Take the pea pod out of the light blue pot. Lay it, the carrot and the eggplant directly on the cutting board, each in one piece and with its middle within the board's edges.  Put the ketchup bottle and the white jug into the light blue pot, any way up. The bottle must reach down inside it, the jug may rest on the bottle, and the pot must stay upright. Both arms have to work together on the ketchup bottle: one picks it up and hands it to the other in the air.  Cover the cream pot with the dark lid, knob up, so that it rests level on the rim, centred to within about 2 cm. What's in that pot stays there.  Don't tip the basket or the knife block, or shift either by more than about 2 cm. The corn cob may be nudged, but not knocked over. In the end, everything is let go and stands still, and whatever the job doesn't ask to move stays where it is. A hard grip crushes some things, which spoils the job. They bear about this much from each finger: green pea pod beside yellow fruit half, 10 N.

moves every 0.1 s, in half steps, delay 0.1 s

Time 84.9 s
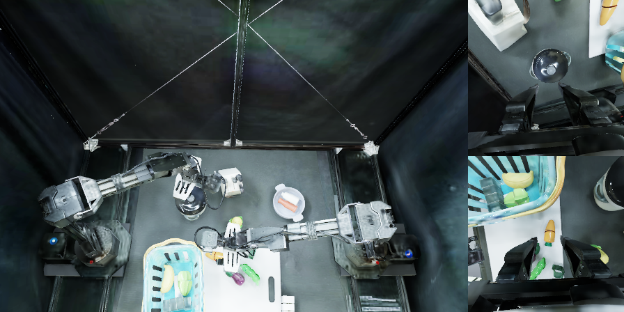C563 R496783299455589496508508599049 L469769354501600499471499404040

hold
hold
hold
hold
hold
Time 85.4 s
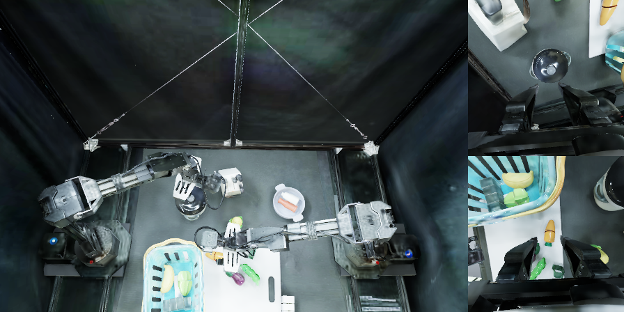C563 R496782299455589496508508599049 L469769354501600499471499404040

hold
hold
hold
hold
hold
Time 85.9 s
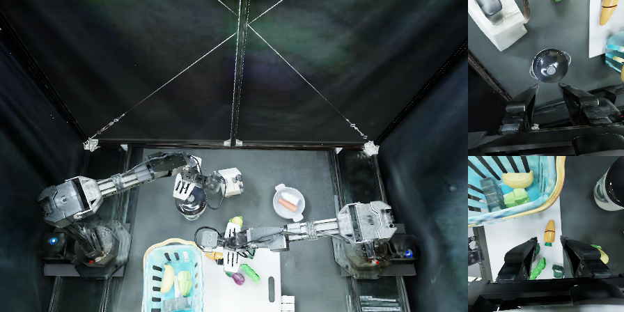C563 R496782299455589496508509599049 L469769354501600499471499404040

done
